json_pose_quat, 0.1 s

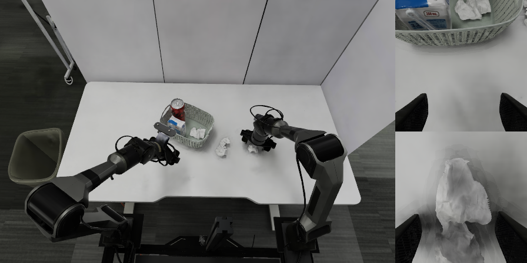R 353 -199 15, 15 -7 -99, -41 -91 0, 69. L 258 157 128, 40 -23 -89, -50 -87 0, 68. Camera -119 46 931, 50 0 -87, 3 -100 1
{"right": {"position": [0.353, -0.199, 0.015], "rotation": [0.018, 0.974, -0.210, 0.079], "gripper": 0.069}, "left": {"position": [0.258, 0.157, 0.128], "rotation": [0.063, 0.938, -0.250, 0.230], "gripper": 0.068}}

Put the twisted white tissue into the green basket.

{"right": {"position": [0.356, -0.202, 0.009], "rotation": [0.014, 0.973, -0.216, 0.082]}, "left": {"position": [0.257, 0.157, 0.128], "rotation": [0.063, 0.938, -0.251, 0.230]}}
